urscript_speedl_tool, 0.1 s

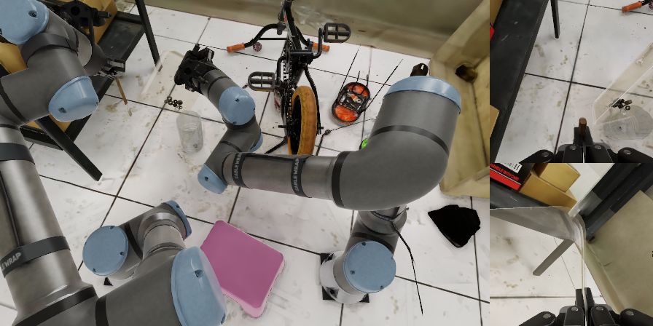R -150 631 672, -48 33 82, 51 -66 56, 5. L -327 569 556, 4 87 49, 100 -1 -6, 5. Camera 978, 2 88 47, 100 -2 0

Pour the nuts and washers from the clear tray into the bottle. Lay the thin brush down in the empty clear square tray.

speedl(in_tool([-0.013, -0.001, -0.031, -0.10, 0.21, 0.04]), a=5) # right
rq_move(254) # right
speedl(in_tool([0.000, 0.000, 0.000, 0.00, 0.00, 0.00]), a=5) # left
rq_move(255) # left
